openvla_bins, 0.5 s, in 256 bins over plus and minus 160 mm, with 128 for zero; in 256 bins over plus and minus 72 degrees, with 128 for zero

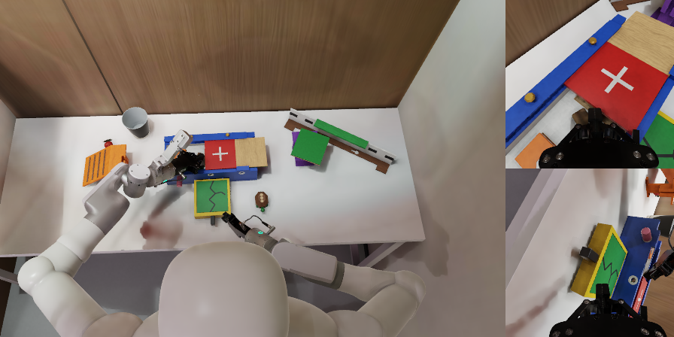R -83 154 1213, -60 -29 74, -40 -70 -59, 0. L -169 -36 1282, 60 -28 75, 69 65 -31, 0. Camera 1228, 1 -43 -90

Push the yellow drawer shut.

124 126 155 127 128 128 0 128 128 128 128 128 128 0
